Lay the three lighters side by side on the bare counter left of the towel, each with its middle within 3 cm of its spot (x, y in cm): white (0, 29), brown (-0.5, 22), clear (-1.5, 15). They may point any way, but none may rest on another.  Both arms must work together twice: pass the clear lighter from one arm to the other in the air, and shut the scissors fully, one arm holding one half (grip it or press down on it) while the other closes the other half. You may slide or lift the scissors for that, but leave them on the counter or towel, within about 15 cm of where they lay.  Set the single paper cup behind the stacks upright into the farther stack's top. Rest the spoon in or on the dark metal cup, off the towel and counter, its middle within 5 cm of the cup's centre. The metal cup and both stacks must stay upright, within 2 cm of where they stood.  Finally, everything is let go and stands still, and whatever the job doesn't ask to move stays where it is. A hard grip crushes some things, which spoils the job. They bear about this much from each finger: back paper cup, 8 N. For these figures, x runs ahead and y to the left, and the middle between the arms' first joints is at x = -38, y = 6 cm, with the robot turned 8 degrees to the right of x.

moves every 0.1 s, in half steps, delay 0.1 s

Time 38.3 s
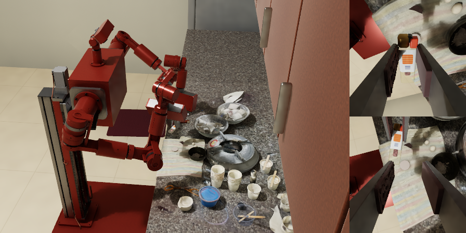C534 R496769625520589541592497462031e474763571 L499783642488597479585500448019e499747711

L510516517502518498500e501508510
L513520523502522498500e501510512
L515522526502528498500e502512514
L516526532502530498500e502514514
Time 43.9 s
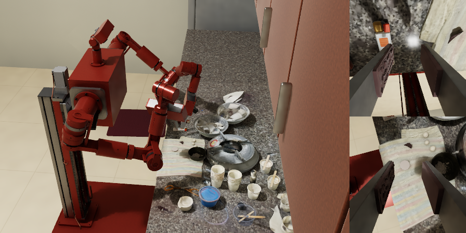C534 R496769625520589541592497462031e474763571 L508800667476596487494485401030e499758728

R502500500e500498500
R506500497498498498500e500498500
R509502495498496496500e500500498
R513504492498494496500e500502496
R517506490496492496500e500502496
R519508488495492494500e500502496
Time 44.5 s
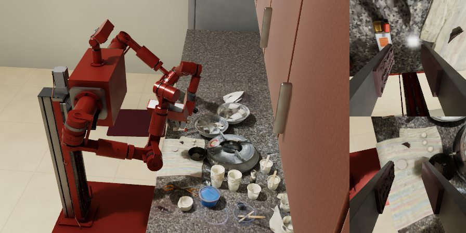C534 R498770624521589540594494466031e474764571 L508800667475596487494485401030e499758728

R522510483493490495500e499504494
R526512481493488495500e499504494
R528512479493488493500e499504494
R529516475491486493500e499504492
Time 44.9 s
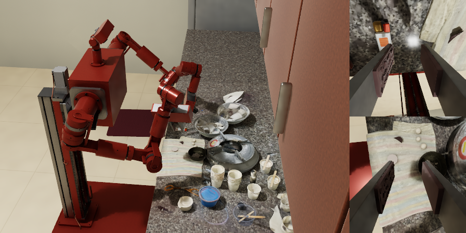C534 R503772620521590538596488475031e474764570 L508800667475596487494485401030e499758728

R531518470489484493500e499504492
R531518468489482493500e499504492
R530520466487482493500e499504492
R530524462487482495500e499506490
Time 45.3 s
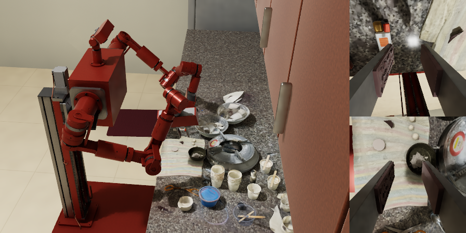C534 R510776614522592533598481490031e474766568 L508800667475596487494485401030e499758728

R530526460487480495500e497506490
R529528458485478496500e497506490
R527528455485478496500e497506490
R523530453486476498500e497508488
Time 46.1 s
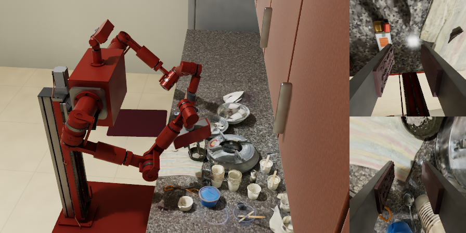C534 R521789593516597519592478533031e473768563 L508800667475596487494485401030e499758728

R510532450486474502500e497508488
R508532451488474503500e495508491
R505530451488476503500e497506490
R501530454489476505500e497506490
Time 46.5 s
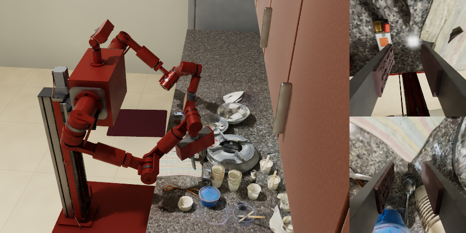C534 R523796583511599512584484553031e472770561 L508800667475596487494485401030e499758728

R501528456489478505500e497504492
R499526458489478505500e497504492
R497524460491480507500e497504492
R496522464493482507500e497504492
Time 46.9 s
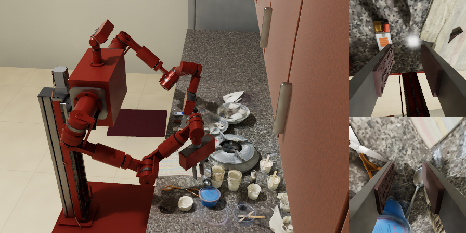C534 R523801575506600506575492566031e471771560 L508800667475596487494485401030e499758728

R496520468494482505500e497504492
R497518472494484505500e497504494
R495514476494488505500e500502496
R496510482496490504500e500502496
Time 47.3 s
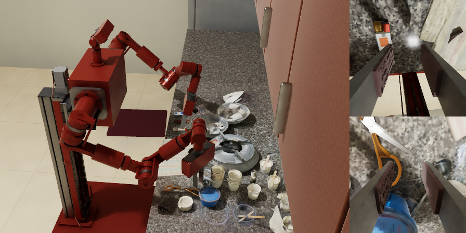C534 R522805568502600502566498575031e471771558 L508800667475596487494485401030e499758728

R497508488498494502500e500500498
R499504492e500502498
R500502496e500500500
hold
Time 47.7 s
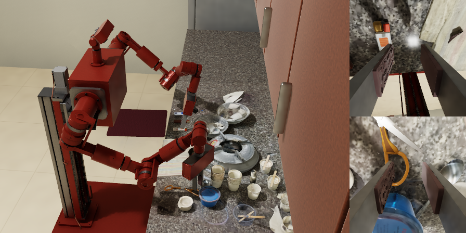C534 R521807566500600500563500577031e471772558 L508800667475596487494485401030e499758728

hold
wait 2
R500502500500498502495
R500504500500498502495
R502504500500500500491
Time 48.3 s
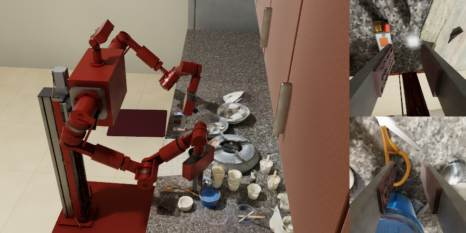C534 R521807566499600500563500578028e470772558 L508800667475596487494485401030e499758728

R500506500500500500492
R500506500
R500504500
R500504500
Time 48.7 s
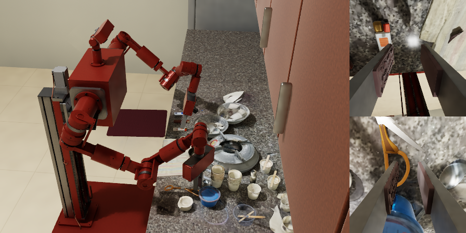C534 R521808566499600500563500578021e470772558 L508800667475596487494485401030e499758728

R500504500
R500504500
R500506500
R500506500
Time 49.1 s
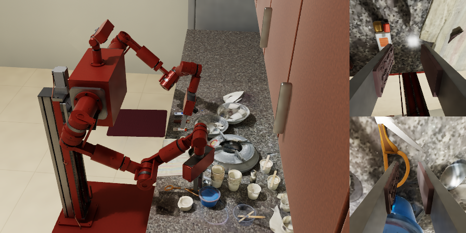C534 R522809566500600500563500578021e470773558 L508800667475596487494485401030e499758728

R500504500
R500504500
R500506500
R500506500
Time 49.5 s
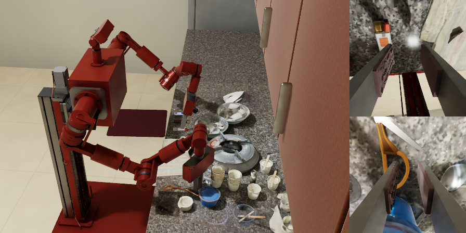C534 R522810566500600500563500578021e470773558 L508800667475596487494485401030e499758728

R502504500498498500500
R502504500
R500504500e501500490
R500504500e501502488
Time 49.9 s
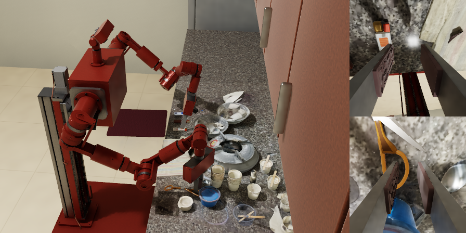C534 R522811566500600500562500578021e469773558 L508800667475596487494485401030e499758728

R500506498
R500506498
R500504500
R500504500
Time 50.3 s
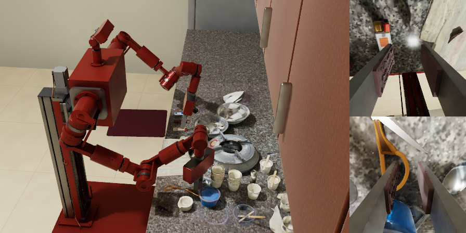C534 R522811566500600500562500579020e469774556 L508800667475596487494485401030e499758728

R500500500
R500500500
hold
hold
R500498500
R500496500
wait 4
R500500500500500500480
R500500500500500500480
R500500500500500500494
R500500500500500500494
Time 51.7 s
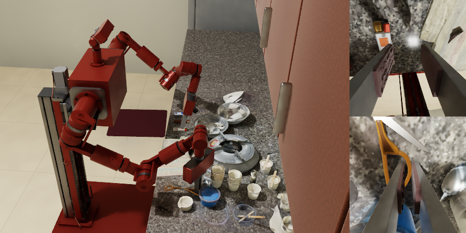C534 R522811566500600500562500579007e470773556 L508800667475596487494485401030e499758728

R500500500500500500494
R500464500
R500428500
R502452500
R502490500
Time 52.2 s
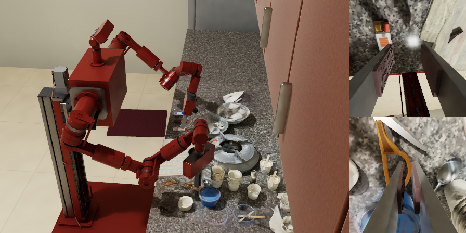C534 R522803565499600500562501578007e472770556 L508800667475596487494485401030e499758728

hold
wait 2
R500500504502502500494e500500500
R503500512504506498494e498502500
R505500524507510495494e496506498
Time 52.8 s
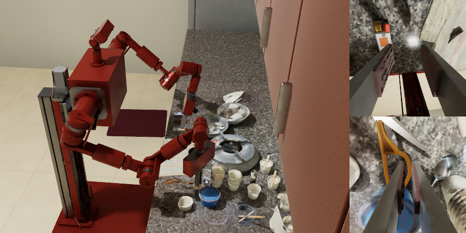C534 R522802566500600500563500577007e473769556 L508800667475596487494485401030e499758728

R504500536513516494494e494510499
R505500544517520494494e492512499
R504498550519520494494e490514497
R502494554522522496494e490514497
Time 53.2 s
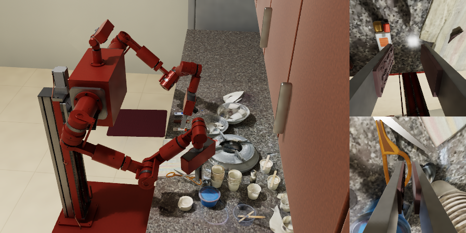C534 R523802576506599513574487566007e471771556 L508800667475596487494485401030e499758728

R501492558524524497494e490514497
R497490559526524497494e488516497
R492486557526524501494e488516497
R490486553525522503494e492512499
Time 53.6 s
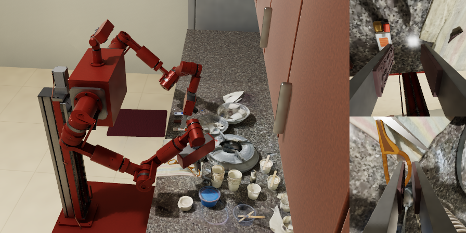C534 R523800587511595528584476549007e469774556 L508800667475596487494485401030e499758728

R489486548521518504494e492512499
R488486538517514504494e494508499
R491488527512510503494e496506498
R494494517508504503494e496504498
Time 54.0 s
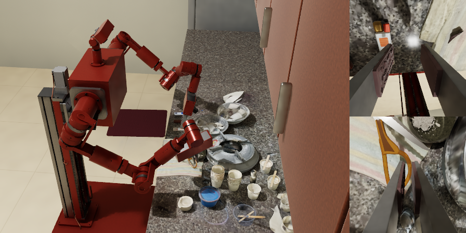C534 R521797597513591540590473534007e468776555 L508800667475596487494485401030e499758728

R499498506e498502500
R500500500
hold
hold
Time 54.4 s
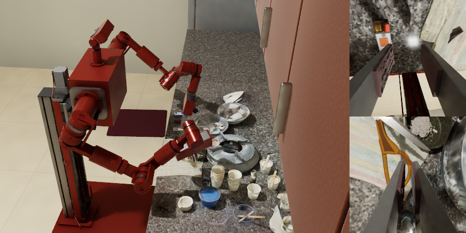C534 R520796598512590542591473532007e467776555 L508800667475596487494485401030e499759729

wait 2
L497502492496500500500e498504502
L491508471484504502500e495514509
L484512445472508503500e490526515
L477512424460508503500e484536520
L472504411450508504500e479544529
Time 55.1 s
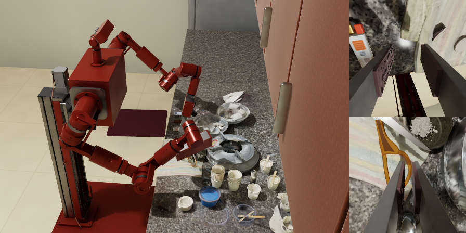C534 R520796598512590542591473532007e467776555 L505802655473591469490466407030e497764731

L471494407446506502500e475548531
L473480406442504501500e471550531
L476466414442502501500e469548532
L482456428445500498500e469544530
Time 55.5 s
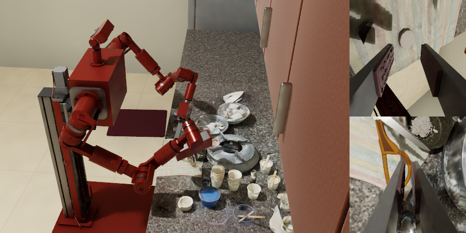C534 R520796598512590542591473532007e467776555 L499799637471573438487433427030e492772737

L487452443451496497500e471538527
L493456458460494499500e475532525
L497464472470496497500e480522518
L498478486484498498500e489512509
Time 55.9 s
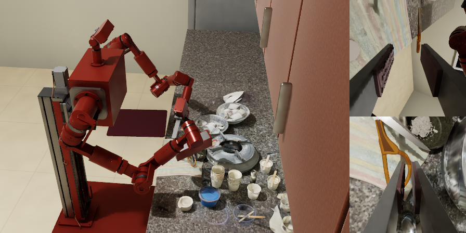C534 R520796598512590542591473532007e467776555 L497788625475546415487411456030e487780743

L500494496e496504502
hold
hold
hold
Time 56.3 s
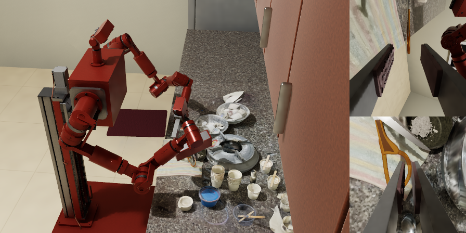C534 R520796598512590542591473532007e467776555 L497787624475544414486410458030e486781744

hold
L499504492
L496506486
L494506485
L496508486
L497506488
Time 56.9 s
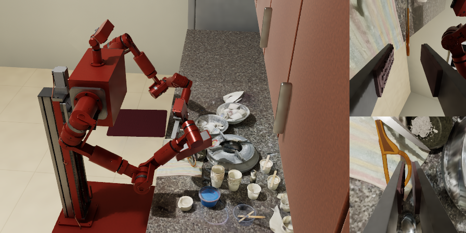C534 R520796598512590542591473532007e467776555 L496788622475544414486410458030e485782742

L497506488
L497506488
L497504490
L497502492
